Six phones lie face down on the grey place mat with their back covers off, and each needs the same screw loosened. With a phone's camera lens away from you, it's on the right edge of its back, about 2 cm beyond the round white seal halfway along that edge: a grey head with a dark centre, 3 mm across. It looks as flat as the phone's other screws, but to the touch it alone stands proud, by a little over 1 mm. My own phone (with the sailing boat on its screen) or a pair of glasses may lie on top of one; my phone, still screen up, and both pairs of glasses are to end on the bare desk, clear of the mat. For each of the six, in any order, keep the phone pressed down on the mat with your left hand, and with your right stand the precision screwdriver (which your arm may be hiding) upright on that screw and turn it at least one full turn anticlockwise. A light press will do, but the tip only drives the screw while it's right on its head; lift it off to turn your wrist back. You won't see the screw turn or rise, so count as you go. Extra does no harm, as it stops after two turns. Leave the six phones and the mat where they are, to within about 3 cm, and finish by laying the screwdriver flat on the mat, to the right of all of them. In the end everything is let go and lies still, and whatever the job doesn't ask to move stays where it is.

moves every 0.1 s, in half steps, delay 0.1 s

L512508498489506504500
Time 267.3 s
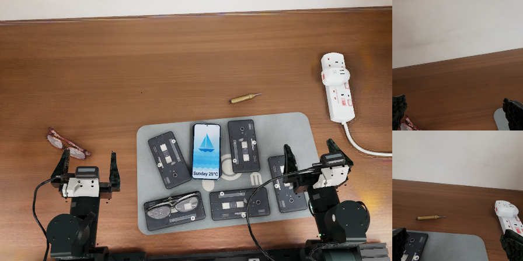C570 R563678309487508599599495514087 L442674304500504600598521499088

L525518498478512506500
L554530491453528517482
L577530483437542525482
L591530472428554536491
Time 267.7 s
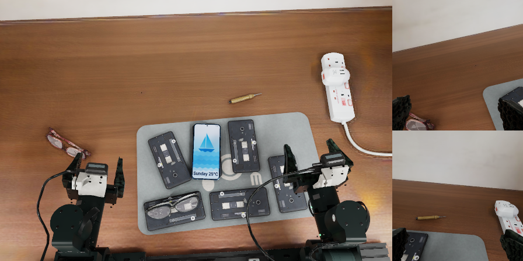C570 R563678309487508599599495514087 L449684302512533594595523480071

L592530464423560541500
L585524454427564547500
L576518450433566549500
L565510445439568550500
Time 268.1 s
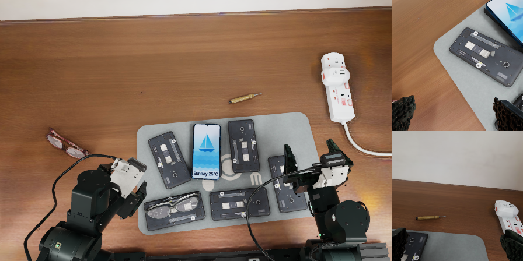C570 R563678309487508599599495514087 L464693292526579555574520436070

L560504443441568551500
L552502446446568549500
L546502450450564546500
L533516464463550534500
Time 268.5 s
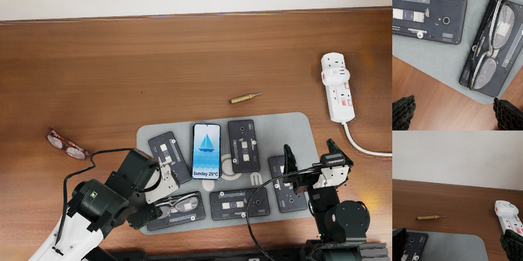C570 R563678309487508599599495514087 L472697279510599510540505408070

L526524481477538523500
L514526493491522511500
L509522500498514506500
L504512502499508502500
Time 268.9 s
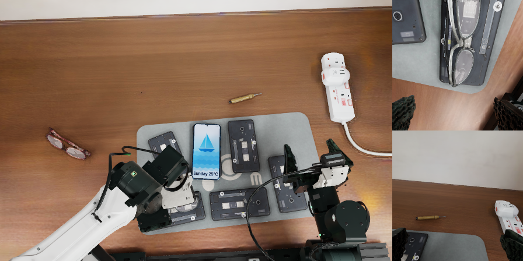C570 R563678309487508599599495514087 L475701276501600499526499403070

L503510499
L499508497
L499508497
L501508498
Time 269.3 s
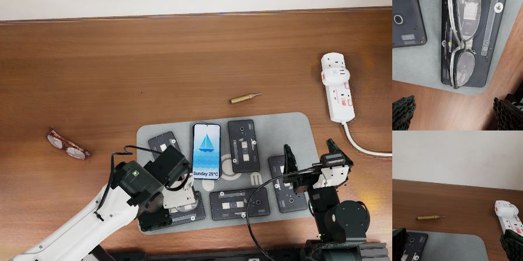C570 R563678309487508599599495514087 L475702277501600499525499403070

L501508498
L501506498
L501504498
hold
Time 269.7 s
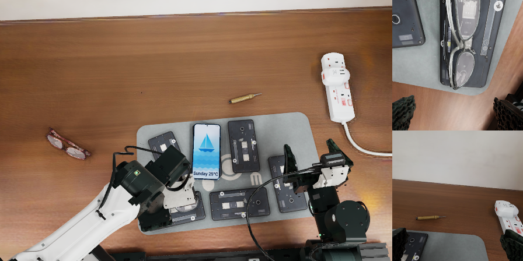C570 R563678309487508599599495514087 L475702277500600499524499403070

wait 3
L503506499
L506514501
L511528500
L514538502
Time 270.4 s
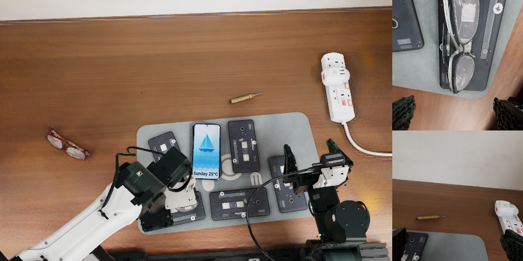C570 R563678309487508599599495514087 L477705277501600499522499402070

L511542500
L507542499
L502540496499494502500
L499538497500494500500
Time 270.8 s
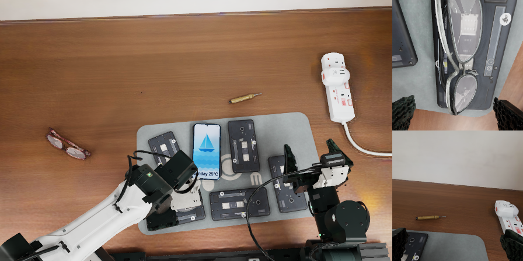C570 R563678309487508599599495514087 L479712277501600499521499402070

L497530497499494502500
L496522498
L498512499499494502495
L498504499500496500495
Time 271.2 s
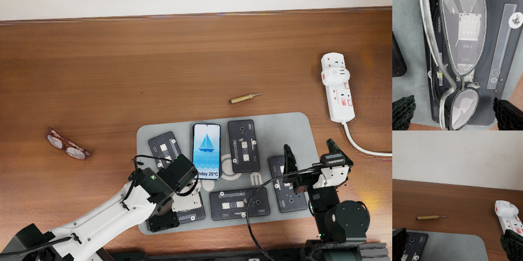C570 R563678309487508599599495514087 L478717277500600499521499402068

L500500500500496500495
L499500502500496500495
L501498503500496500495
L501498503500496500495
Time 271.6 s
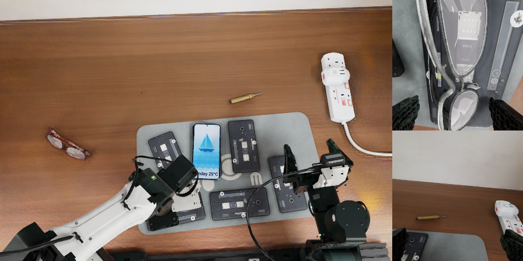C570 R563678309487508599599495514087 L478717277500600499522499402061

L501498503501496498495
L501498503501496498495
L501498503500498500495
L501498503500498500495
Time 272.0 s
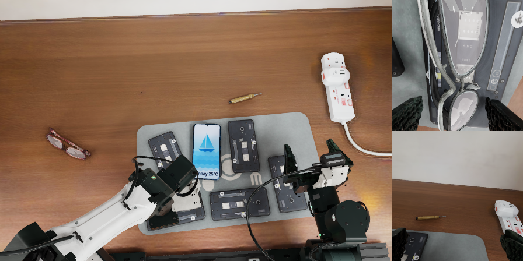C570 R563678309487508599599495514087 L478717277500600499523499403054

L501498503501498498495
L502498501501500498495
L502498501500500500495
L502498501500500500495
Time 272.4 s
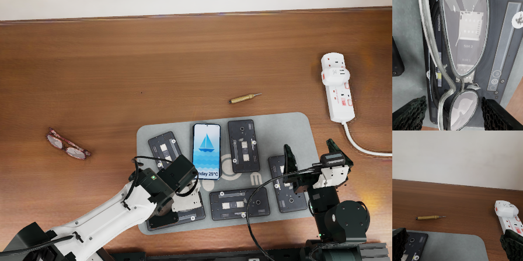C570 R563678309487508599599495514087 L478717277500600499523499403047

L502498501501500498495
L502498501501500498495
L502498501500500500495
L502498501500500500495
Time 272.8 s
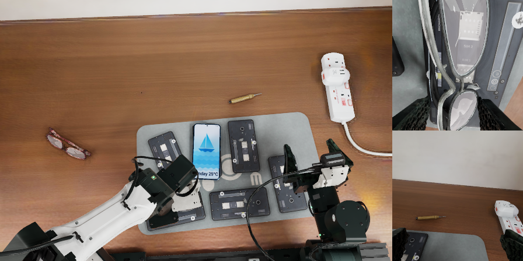C570 R563678309487508599599495514087 L478717277500600499523499403041

L502498501501500498495
L502498501501500498495
L502500501500500500508
L500502500500500500508
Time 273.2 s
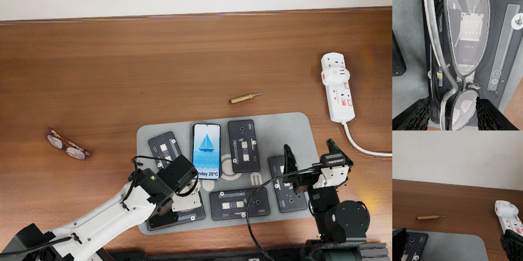C570 R563678309487508599599495514087 L478717277501600499523499403037

hold
hold
L500500500
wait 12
L500500500500500500507
hold
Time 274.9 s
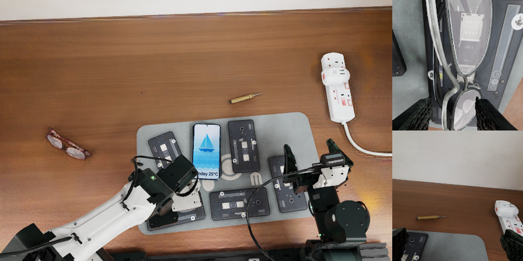C570 R563678309487508599599495514087 L478717277501600499523499403036

hold
L500500500500500500507
hold
hold
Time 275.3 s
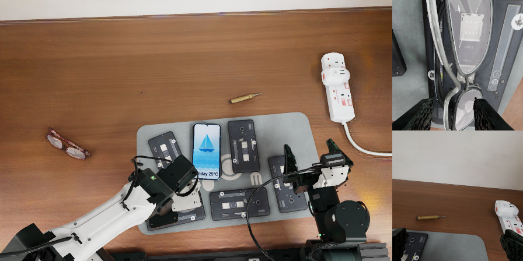C570 R563678309487508599599495514087 L478717277501600499523499403033

L500500500500500500507
hold
hold
L500500500500500500507
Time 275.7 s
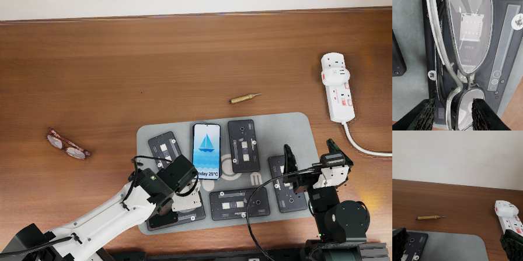C570 R563678309487508599599495514087 L478717277501600499523499403030

hold
hold
L500500500500500500507
hold
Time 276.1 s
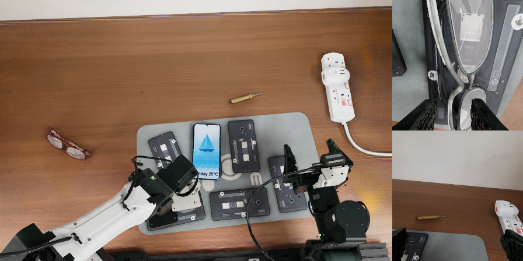C570 R563678309487508599599495514087 L478717277501600499523499403027

hold
L500500500500500500507
hold
hold
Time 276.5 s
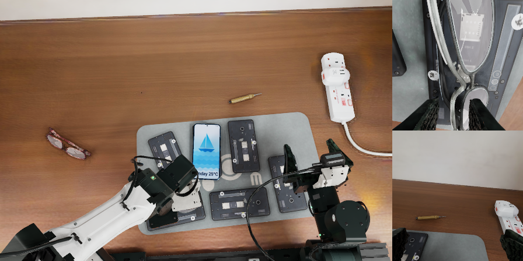C570 R563678309487508599599495514087 L478717277501600499523499403023

L500500500500500500507
hold
hold
L500500500500500500507
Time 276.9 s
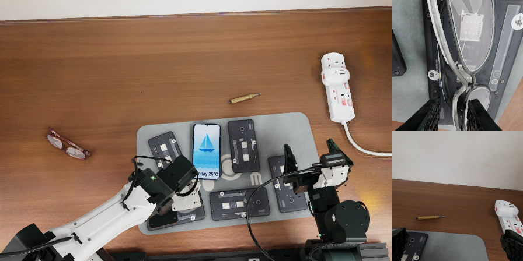C570 R563678309487508599599495514087 L478717277501600499523499403021

hold
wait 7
L500488500
L500478500
L501456503
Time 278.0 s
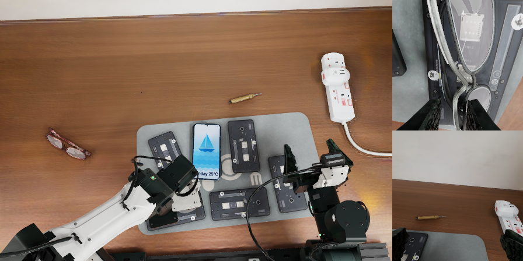C570 R563678309487508599599495514087 L478717277500600498523498403020

L506434507
L512434512507500494500
L512444512507500494500
L508466508
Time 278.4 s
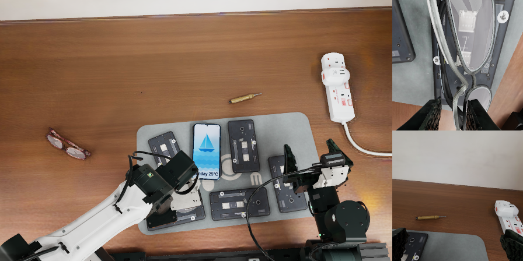C570 R563678309487508599599495514087 L478708277500600498523498403020

L504478506
L503484503
L503486503
L505486504
L503486503
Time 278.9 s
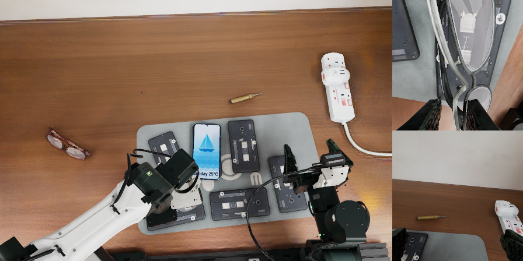C570 R563678309487508599599495514087 L478707277500600499524499403020

L502488505
L501492503
hold
hold
